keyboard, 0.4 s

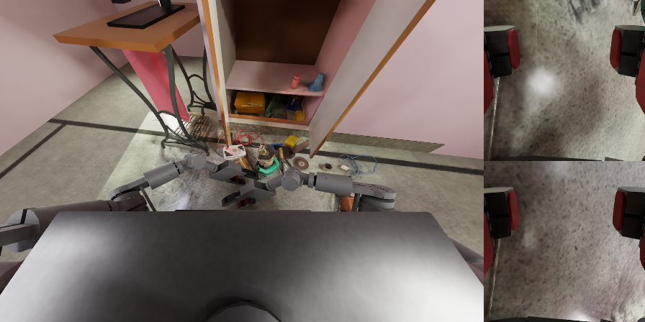R -62 873 231, -65 75 -10, -75 -66 -5, 106. L 52 874 398, 68 73 9, 74 -68 -1, 106. Base. Camera 931, 0 84 54, 100 0 0

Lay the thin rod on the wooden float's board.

L> a2 s8
